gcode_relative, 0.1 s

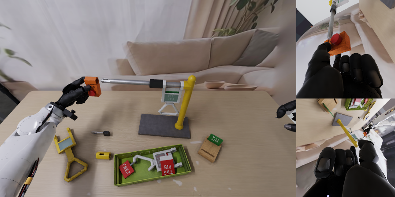R 381 -381 307, -1 96 -26, -100 -1 -1, 20, tips -8 -136 199, 10 -161 200, -4 -123 119, -5 -129 104, 21 -117 96. L 588 228 268, 5 -84 54, 98 -8 -21, 24, tips -15 140 203, 5 167 191, -4 127 108, 4 136 94, 15 128 80. Camera 162 -9 622, 70 1 -72, 0 -100 -1

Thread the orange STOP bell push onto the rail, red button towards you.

T1 G91 G1 X0.0 Y0.0 Z0.0 A0.0 B0.0 C0.0 S22.0
T2 G91 G1 X-0.6 Y-3.1 Z0.2 A0.4 B-0.1 C-0.1 S0.0
